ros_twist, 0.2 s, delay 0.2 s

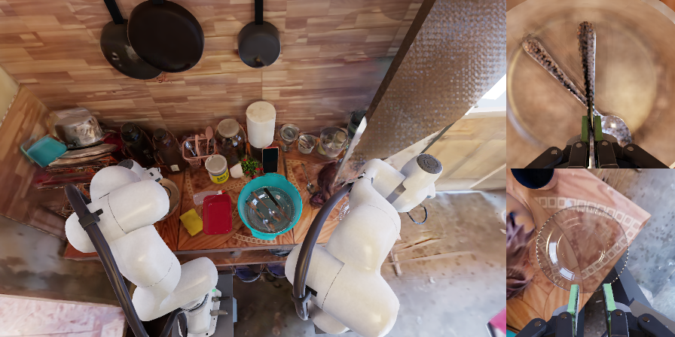R 272 -490 231, 5 -7 -100, -83 -56 0, 29. L 416 495 48, 0 -1 -100, -2 -100 1, 8. Camera -91 28 1210, 49 0 -87, -5 -100 -2

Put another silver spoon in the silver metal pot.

right_twist: {linear: {x: 0.000, y: 0.000, z: 0.000}, angular: {x: 0.00, y: 0.00, z: 0.00}}
right_gripper: {position: 0.029}
left_twist: {linear: {x: 0.001, y: 0.000, z: 0.003}, angular: {x: 0.00, y: 0.00, z: 0.00}}
left_gripper: {position: 0.000}
